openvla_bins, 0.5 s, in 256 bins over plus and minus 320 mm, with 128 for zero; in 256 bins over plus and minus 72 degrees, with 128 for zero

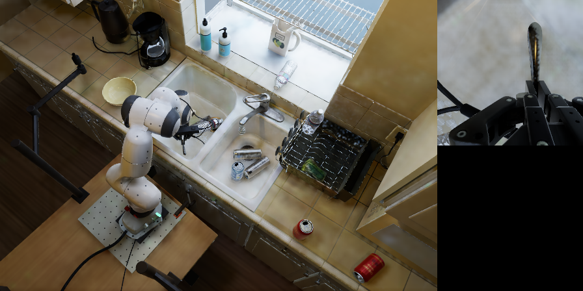R -204 -19 1792, -6 71 70, -97 12 -21, 10. Camera 1417, 0 -46 -89

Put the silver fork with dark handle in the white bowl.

101 90 94 120 140 150 0
